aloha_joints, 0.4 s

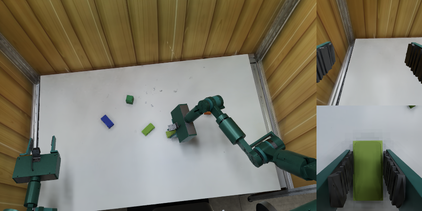R joints -64 94 80 -53 27 74 -79, 403 -50 23, -8 41 -91, 99 15 -2, 31. L joints 116 97 -92 -121 27 28 -22, 365 476 258, 93 1 -36, 0 -100 -3, 80. Camera 47 33 1385, 35 -2 -94, -11 -99 -2
[2.021, 1.687, -1.599, -2.106, 0.472, 0.481, -0.389, 1.00, -1.116, 1.637, 1.403, -0.933, 0.464, 1.294, -1.379, 0.39]

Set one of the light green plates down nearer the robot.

[2.021, 1.687, -1.599, -2.106, 0.472, 0.481, -0.389, 0.99, -1.120, 1.637, 1.403, -0.928, 0.462, 1.282, -1.382, 0.00]
